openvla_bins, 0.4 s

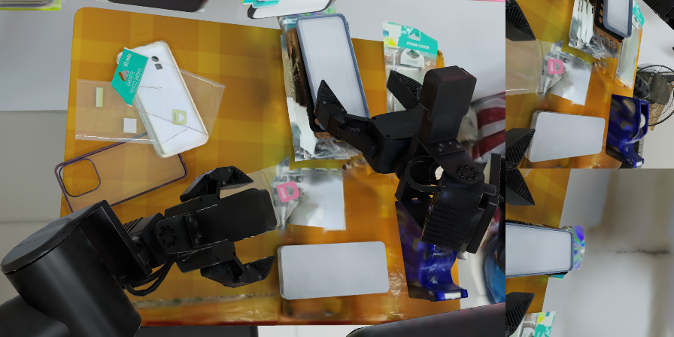R 133 -120 881, -33 -64 69, 94 -16 30, 97. L 10 70 886, 53 -5 85, 27 95 -12, 99. Camera 903, 27 -20 -94

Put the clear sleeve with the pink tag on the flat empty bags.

128 128 128 128 128 128 239 114 119 128 131 128 122 244
